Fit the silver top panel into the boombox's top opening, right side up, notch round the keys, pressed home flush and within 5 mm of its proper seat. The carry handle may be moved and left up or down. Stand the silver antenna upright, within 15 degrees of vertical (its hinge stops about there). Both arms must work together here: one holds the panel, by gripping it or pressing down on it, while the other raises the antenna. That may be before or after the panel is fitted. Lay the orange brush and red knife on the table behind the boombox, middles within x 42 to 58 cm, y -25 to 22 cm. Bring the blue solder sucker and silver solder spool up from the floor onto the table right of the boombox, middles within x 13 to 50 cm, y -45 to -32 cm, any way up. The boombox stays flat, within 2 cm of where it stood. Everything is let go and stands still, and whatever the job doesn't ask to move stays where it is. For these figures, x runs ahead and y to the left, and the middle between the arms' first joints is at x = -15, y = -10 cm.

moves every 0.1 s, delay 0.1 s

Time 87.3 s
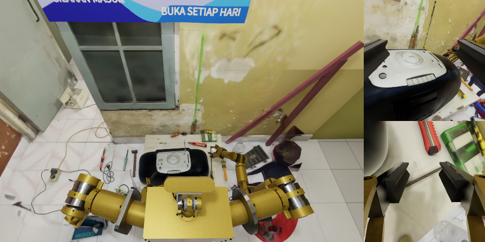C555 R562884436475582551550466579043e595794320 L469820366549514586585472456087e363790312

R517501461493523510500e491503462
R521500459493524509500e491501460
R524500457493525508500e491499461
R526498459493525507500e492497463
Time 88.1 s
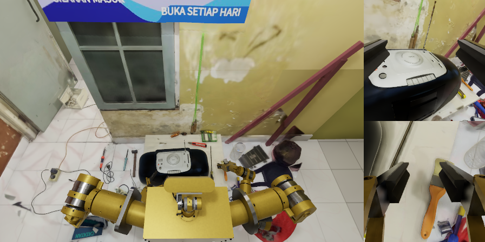C555 R582881405491587548596495527043e589794292 L469820366549514586585472456087e363790312

R524495470497516502500e494493477
R519495476498514502500e496494482
R514497482498510502500e497496487
R508498489499505501500e498497493
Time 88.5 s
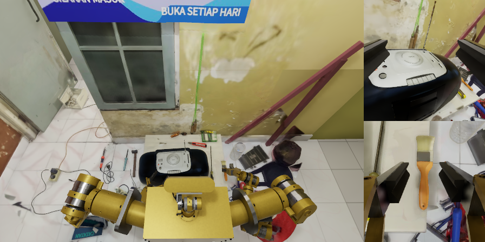C555 R592879395499589546600499505043e587792283 L469820366549514586585472456087e363790312

R503499496e499499496
hold
hold
hold
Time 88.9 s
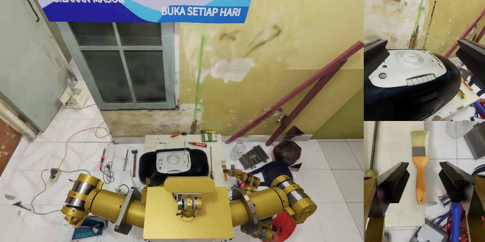C555 R593879393500589545600500501043e587791281 L469820366549514586585472456087e363790312

hold
R499510494e500499495
R496532481e503496484
R493550465e506494476
R494543464e505494479
R497521479e503497490
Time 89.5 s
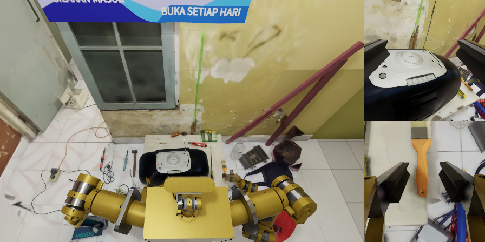C555 R592892385500589546600499501043e588790276 L469820366549514586585472456087e363790312

R499505494
hold
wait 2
R500506502
R499512503
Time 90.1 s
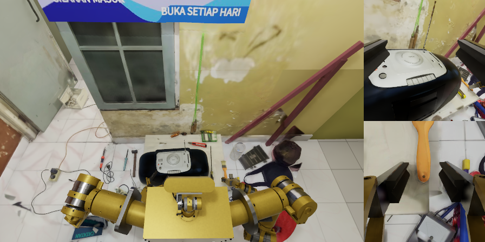C555 R592896381500589545600500501043e589789274 L469820366549514586585472456087e363790312

R499513503
R500507502500500500460e514505503
R500501501500500500460e513504500
R501500500500499499469
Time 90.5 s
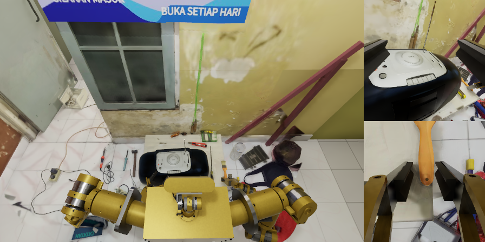C555 R591899382499589545600501500025e591790275 L469820366549514586585472456087e363790312

R501500500500500499483
R500500500500500500484
R500500500500500500484
R500494500
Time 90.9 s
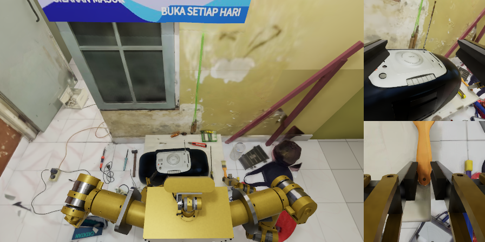C555 R591899382500589545600499501017e592790275 L469820366549514586585472456087e363790312

R499488500
R500486500e513502496
R500486500e518503496
R503485501
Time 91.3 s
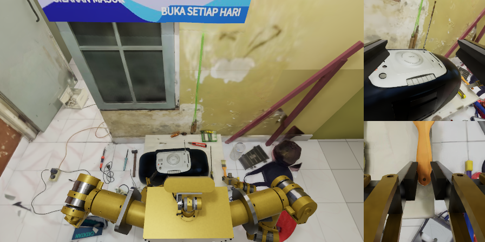C555 R590895383500589545600500500017e593790274 L469820366549514586585472456087e363790312

R501485501
R501486500
R500486500e513502498
R500492500e518504500
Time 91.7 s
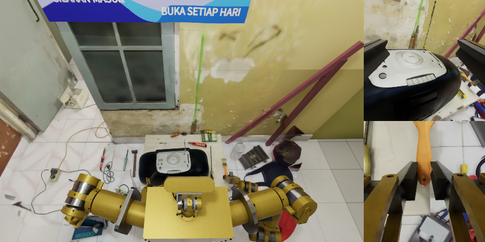C555 R590888383500589545600500500017e596791273 L469820366549514586585472456087e363790312

R502497502
hold
hold
hold
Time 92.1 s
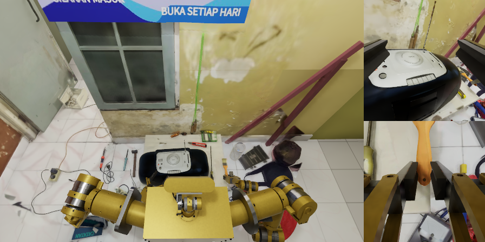C555 R591887383500589545600500501017e600792274 L469820366549514586585472456087e363790312

hold
R493499508501496500490e505503506
R477496529503486501490e518511522
R462493552506474500490e534517544
R461488568508466497490e547518564
R473485574509463494490e554512577
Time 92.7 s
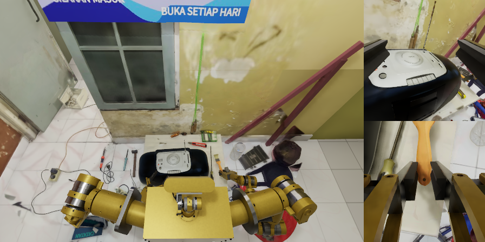C555 R579886395487587548596499528017e609795285 L469820366549514586585472456087e363790312

R494483574509465490490e556502582
R514483568508471488490e552491576
R524483557507479489490e543486562
R523487537504488493490e527488538
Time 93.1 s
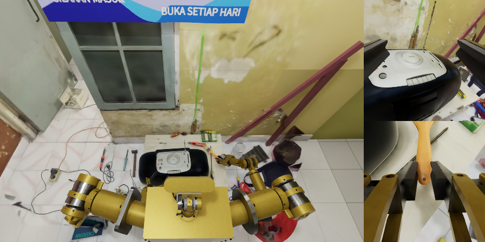C555 R575880422474584548572484567017e628796314 L469820366549514586585472456087e363790312

R513494516502495496490e511494516
R504498505
hold
hold
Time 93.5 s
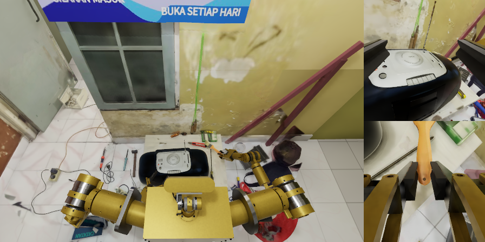C555 R579878429475584548566478572017e634794322 L469820366549514586585472456087e363790312

hold
R499501500e499500501
R496504503500498500490e497500504
R492507506500495500490e494499508
R489508509500493499490e491499513
R485510511500491499490e488498517
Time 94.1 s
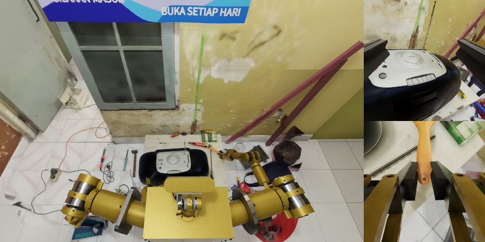C555 R578880430474584547561477576017e632793324 L469820366549514586585472456087e363790312

R481511513500489499490e486496520
R480512514501488499490e484495522
R477511516502487499490e483494524
R476510515502487499490e482492525
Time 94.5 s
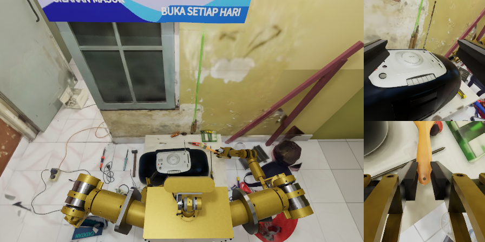C555 R571886434468585542546475585017e627792332 L469820366549514586585472456087e363790312

R476508516502487499490e481491526
R477508515503487498490e481489526
R477506514503488498490e482488525
R479505512503488498490e483487523
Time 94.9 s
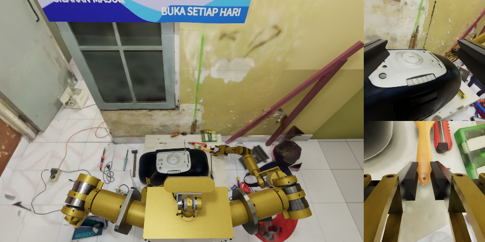C555 R562890440462584538527471592017e620788342 L469820366549514586585472456087e363790312

R481503512504489498490e484487522
R484502509503491498490e486488519
R487502507503491498490e487489517
R490501506502493498490e489490514
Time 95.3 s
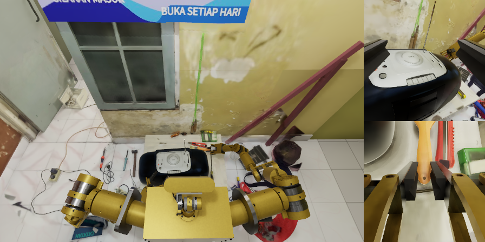C555 R556892443459584536511465593017e614783350 L469820366549514586585472456087e363790312

R493501504501495498490e492492510
R495499503501497499490e495495506
R498499501e499499501
hold
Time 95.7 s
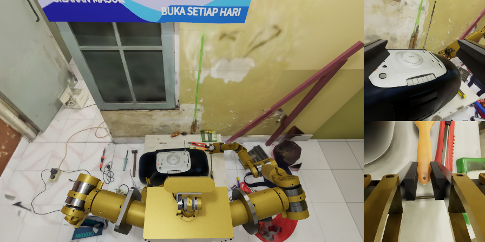C555 R553893445459584535504463593017e610780354 L469820366549514586585472456087e363790312

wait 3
R497506501
R496511502
R495507501
R496501501500500501518
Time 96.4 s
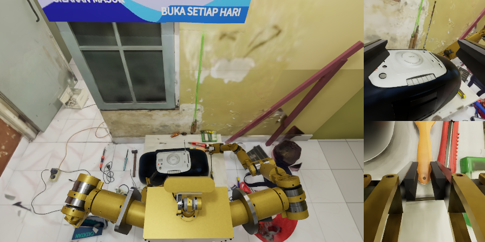C555 R553896445459584535503463593017e607779356 L469820366549514586585472456087e363790312

R498500501501500500518
R500500501500500500517
R500500499500500500505
hold
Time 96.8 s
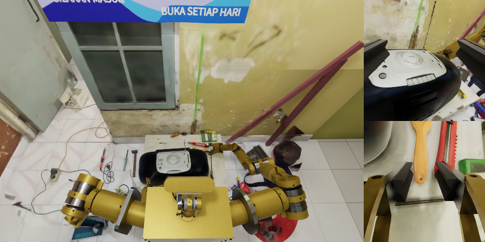C555 R552896446459584535504463593033e606778357 L469820366549514586585472456087e363790312

hold
hold
R504496498
R508492496
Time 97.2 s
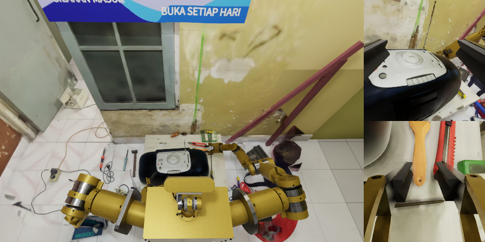C555 R551894446458583536505463593033e607779356 L469820366549514586585472456087e363790312

R512492495
R512492494
R512492494
R510494495
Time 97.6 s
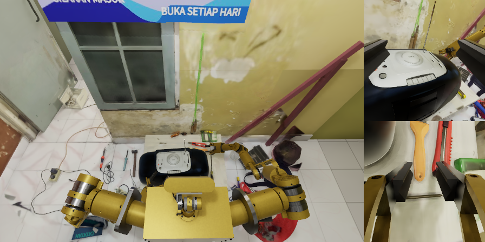C555 R554890444458583536505463593033e614782352 L469820366549514586585472456087e363790312

R509494495
R509492495
R511492495
R511491494
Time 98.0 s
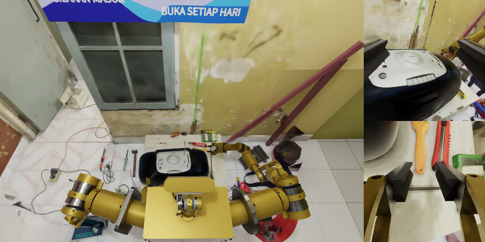C555 R558887442458583536505463593033e620784348 L469820366549514586585472456087e363790312

R511491494
R509494495
R505498497
hold
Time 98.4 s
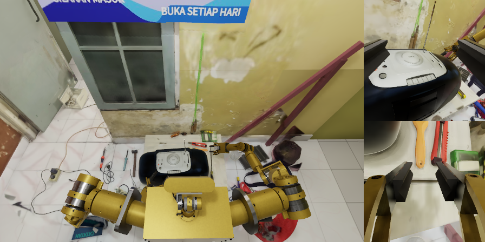C555 R561884441458583536504462593033e625785346 L469820366549514586585472456087e363790312

hold
hold
R498500499499501501500e499501499
R496500498498504503500e496504495
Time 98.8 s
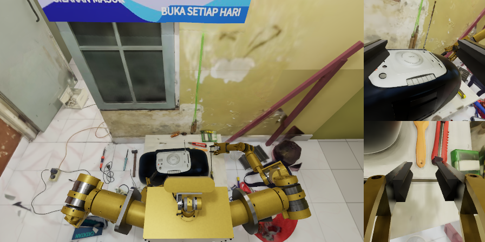C555 R562884441458583536505463593033e625786345 L469820366549514586585472456087e363790312

R493499496497509506500e493508488
R492499492495515508500e490513480
R496501490493519510500e487515474
R503504489492523511500e485516469
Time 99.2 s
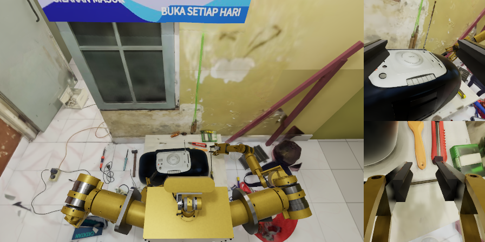C555 R561883439457582538523469592033e623789340 L469820366549514586585472456087e363790312

R514507487491528511500e484517464
R527511483490530510500e483516460
R543516477490533509500e483514457
R557521471489535508500e484512455
